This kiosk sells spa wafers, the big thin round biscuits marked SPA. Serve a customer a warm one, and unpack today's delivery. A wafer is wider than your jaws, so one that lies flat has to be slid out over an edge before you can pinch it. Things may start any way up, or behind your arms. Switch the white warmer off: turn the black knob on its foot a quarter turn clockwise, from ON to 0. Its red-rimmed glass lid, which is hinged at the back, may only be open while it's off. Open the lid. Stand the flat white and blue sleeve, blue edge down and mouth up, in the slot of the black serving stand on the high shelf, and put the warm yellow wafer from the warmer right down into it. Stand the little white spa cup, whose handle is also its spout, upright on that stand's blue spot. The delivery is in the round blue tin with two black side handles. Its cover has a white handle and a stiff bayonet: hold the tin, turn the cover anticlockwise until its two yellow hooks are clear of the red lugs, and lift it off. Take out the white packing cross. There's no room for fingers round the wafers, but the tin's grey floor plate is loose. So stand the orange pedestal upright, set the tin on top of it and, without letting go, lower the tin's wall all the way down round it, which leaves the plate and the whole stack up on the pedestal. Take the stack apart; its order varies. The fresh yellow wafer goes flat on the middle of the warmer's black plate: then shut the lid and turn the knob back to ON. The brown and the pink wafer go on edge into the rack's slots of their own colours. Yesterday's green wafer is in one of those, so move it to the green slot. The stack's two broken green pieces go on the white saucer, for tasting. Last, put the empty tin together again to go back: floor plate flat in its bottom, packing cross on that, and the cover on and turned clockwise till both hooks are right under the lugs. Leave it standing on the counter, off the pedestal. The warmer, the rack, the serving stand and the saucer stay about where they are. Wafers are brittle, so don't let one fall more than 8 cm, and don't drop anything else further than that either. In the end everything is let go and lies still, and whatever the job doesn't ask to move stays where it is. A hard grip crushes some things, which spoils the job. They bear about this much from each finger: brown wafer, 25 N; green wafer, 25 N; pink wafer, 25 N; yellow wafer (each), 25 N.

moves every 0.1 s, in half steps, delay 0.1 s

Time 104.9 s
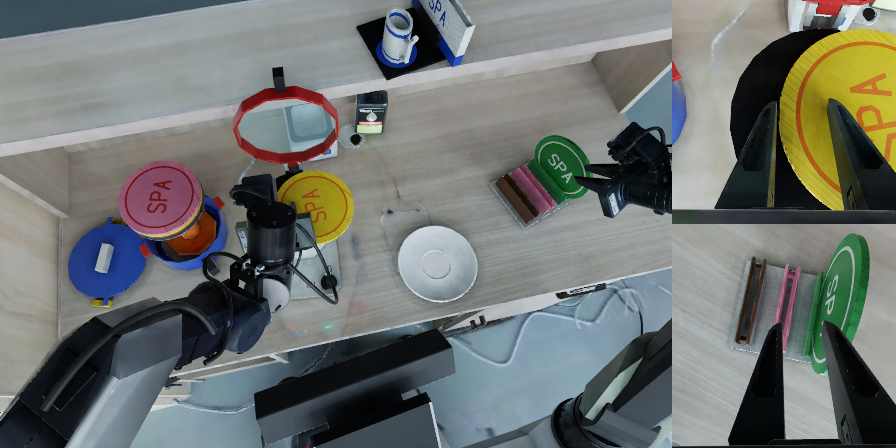C569 R597662339455567559574490567022 L476659323498557582599488511029

R441476489528470499500 L488488498
R440480490528470497500 L472474497
R438486490527470494500 L459472497
R436490489526470492500 L447478501501498498500
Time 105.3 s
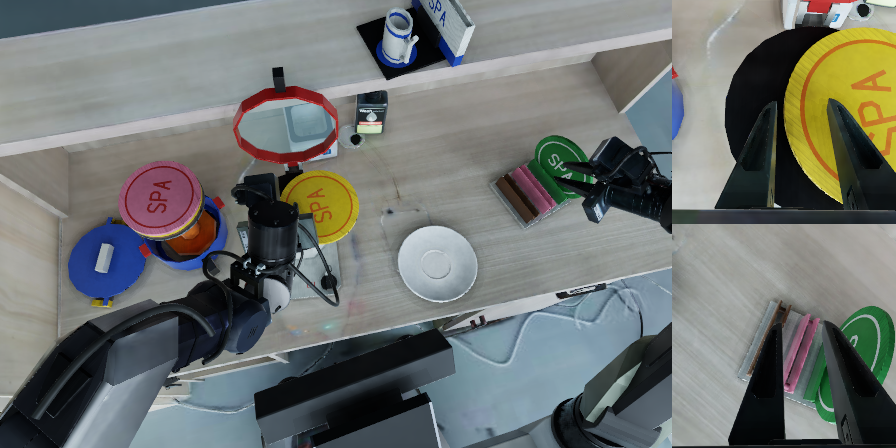C569 R586658338444556560558475578022 L475657322500558582599488509029

R434496488526470492500 L444492498
R434500490527470490500 L444494496501498498500
R434506490525470489500 L465494497
R434510490525472489500 L483494501
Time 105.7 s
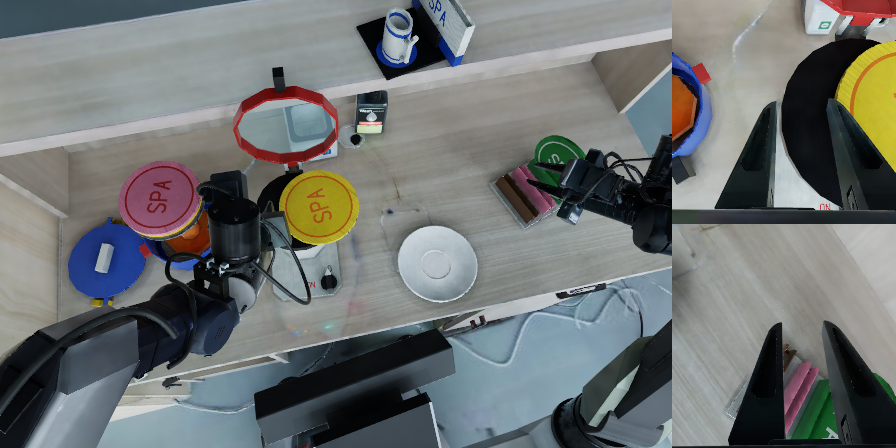C569 R574657336435549558538456581022 L465656321500558581598486510029

R436514489523472489500 L496498501
R436516489523472489500
R436516491523472489500
R436516489523472489500
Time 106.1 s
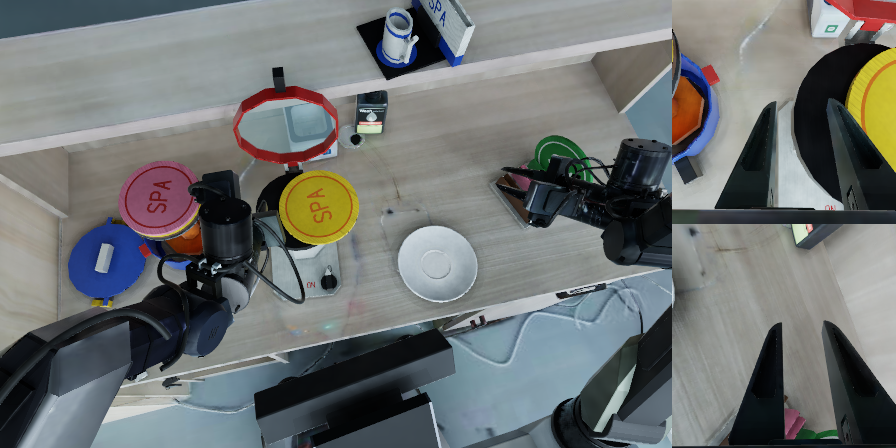C569 R561659335428545552515436575022 L464655321499558582598486511029

R436514489524472491500
R436512489523472493500
R435514487523472495500
R435512487524472498500
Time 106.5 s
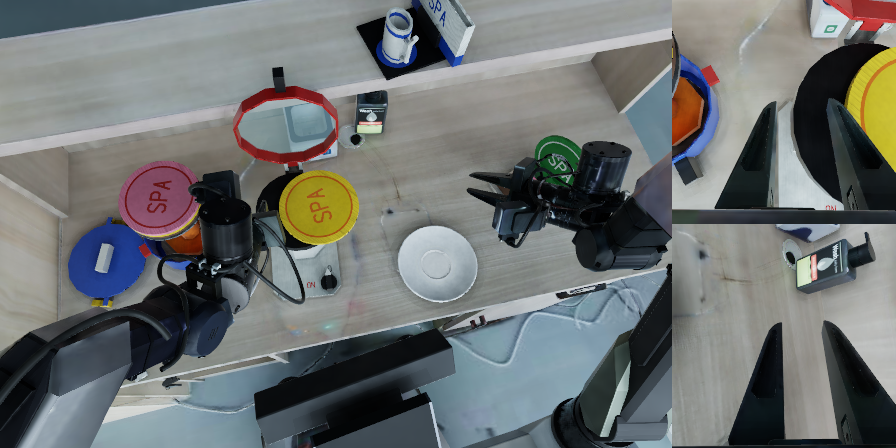C569 R550661334421541547499424565022 L464655321499558582598486511029

R436510485523470499500
R438510483523470499500
R437506485525468502500
R437502487523468506500
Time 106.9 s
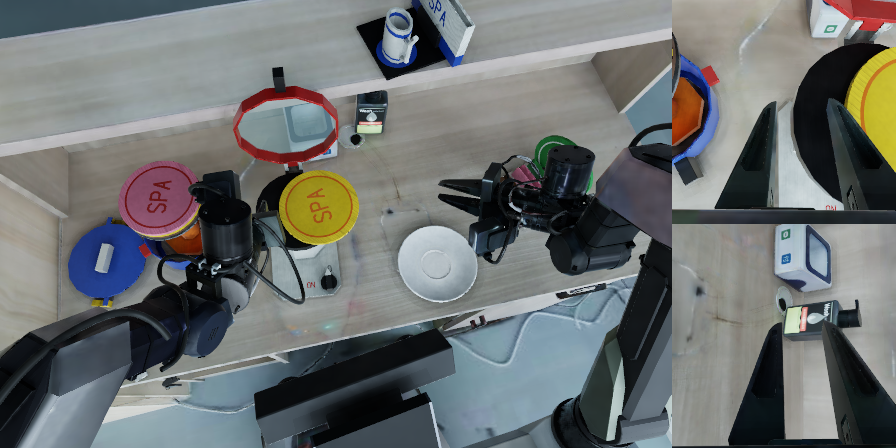C569 R538662331413534536486414548022 L464655321499558582598486510029

R439502488523470508500
R439500486522468510500
R442500485522468510500
R444498485523470512500
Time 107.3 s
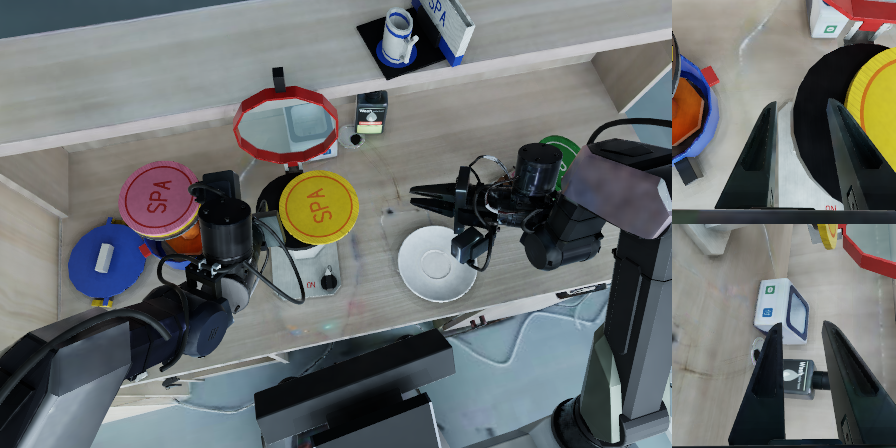C569 R526662328405525521482406529022 L464655321499558582598486510029

R448498487521472511500
R455500489518476508500
R463500492513480506500
R479500495507488504500
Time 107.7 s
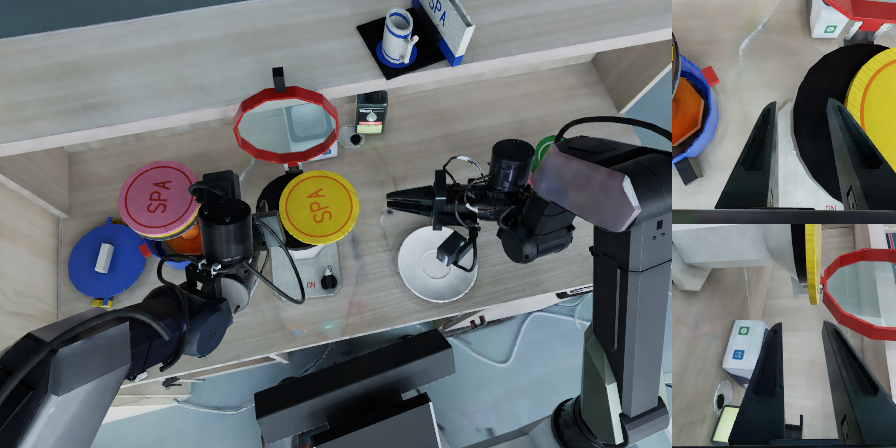C569 R517661326402516506485402512022 L464655321499558582598486510029

R482500496507490504500
R480498496507490504500
R479498495507490504500
R480498496507490504500
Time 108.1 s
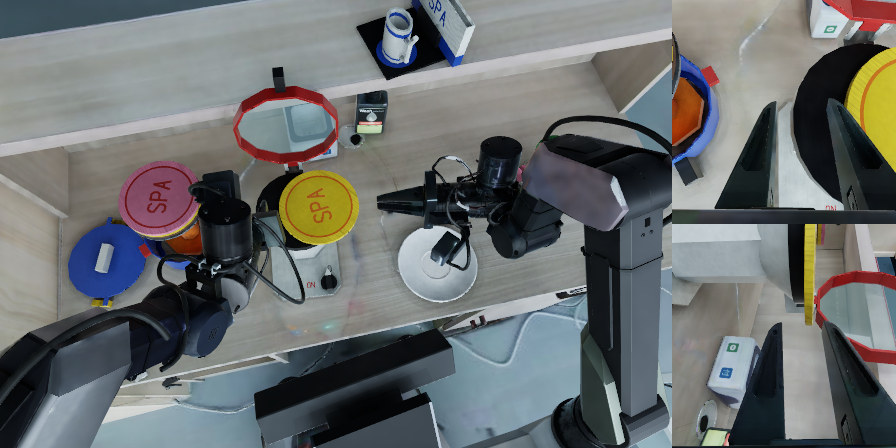C569 R513661324401513499487401506022 L464655321499558582598486510029

R482498496506490502500
R482498496506490502500
R484494497507492504500
R490496499505496504500
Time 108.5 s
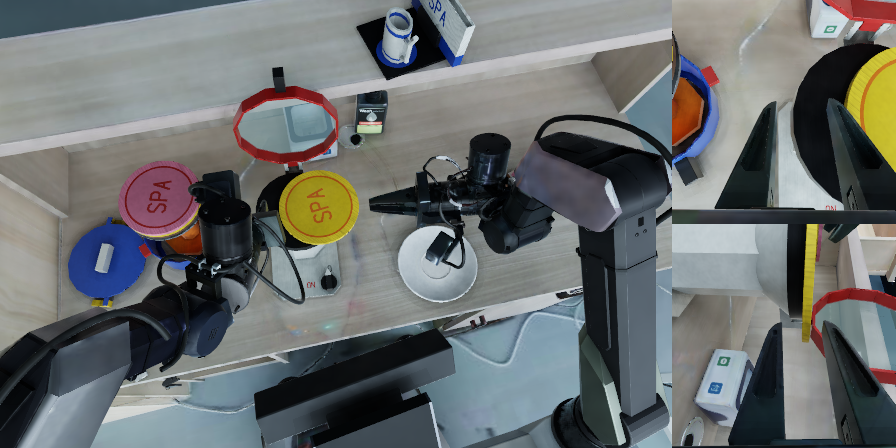C569 R510661324401512494488401502022 L464655321499558582598486510029

R494500498
hold
hold
hold
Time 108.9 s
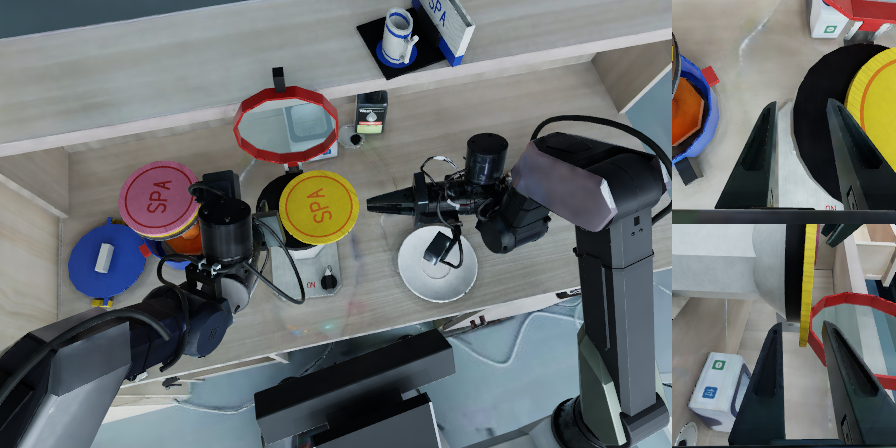C569 R510661324401511493489401500022 L464655321499558582598486510029

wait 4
R480498502 L480492510501508503500
R463496502 L458486518503516505500
R452498499 L437482523504514506500
R454504497 L435484523503512505500
R472506497 L439488519499512502500
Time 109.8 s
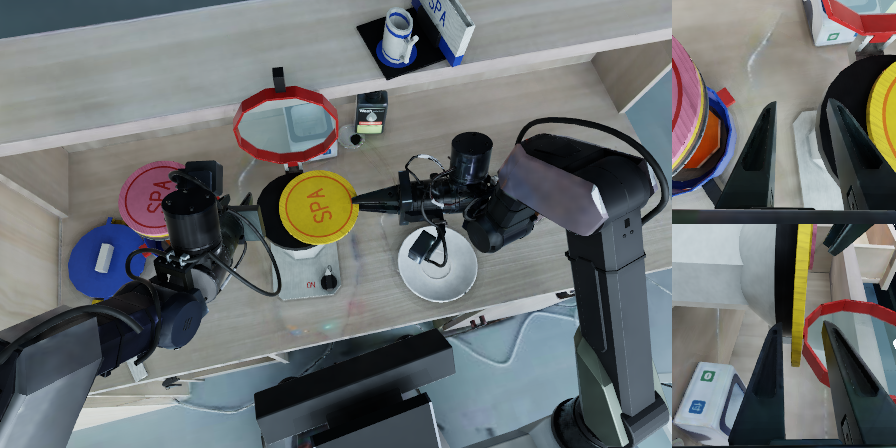C569 R501660324401510493490401499022 L456652325508556582599490497029

R491504497 L439488519496512499500
R500488500498500499488 L436488521495510496500
R499474502498500499488 L435488523496508494500
R499472502500500500489 L434494520496508494500
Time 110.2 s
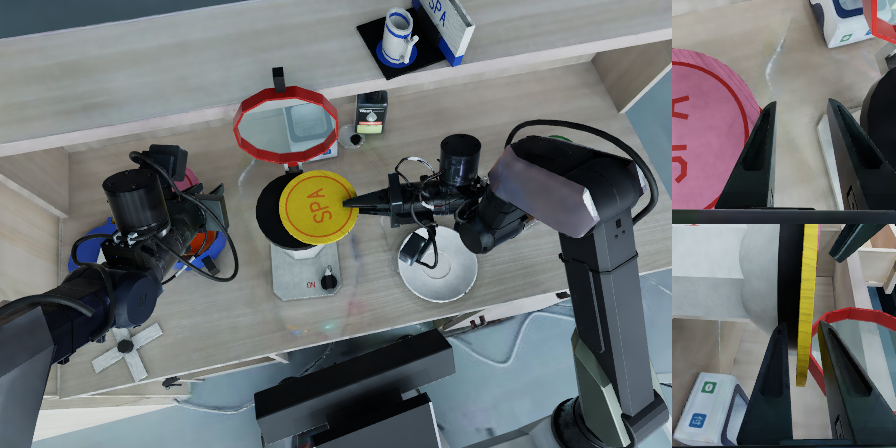C569 R500661323401511492489401501014 L447651328517558580598488488029

R499476502502500501495 L434496520497510497500
R501488503 L435502518498512499500
R502494501 L435506518499512502500
R517470499497504501500 L442508514499510502500
